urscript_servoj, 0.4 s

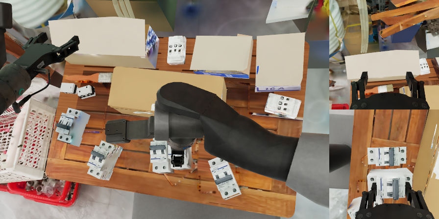R joints 42 31 -80 -108 -4 63 51, 261 -8 114, -1 26 -97, 100 8 1, 52. L joints 9 16 0 -125 -19 61 3, 461 229 258, 79 -11 -61, -14 -99 -1, 72. Camera 157 -198 866, 23 28 -93, 7 -96 -27
servoj([0.7286, 0.5446, -1.3878, -1.8926, -0.0641, 1.1050, 0.8856]) # right
rq_move(72) # right
servoj([0.1525, 0.2777, 0.0072, -2.1784, -0.3369, 1.0675, 0.0552]) # left
rq_move(0) # left

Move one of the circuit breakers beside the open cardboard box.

servoj([0.7062, 0.5334, -1.3909, -1.8603, -0.0691, 1.0784, 0.8660]) # right
rq_move(215) # right
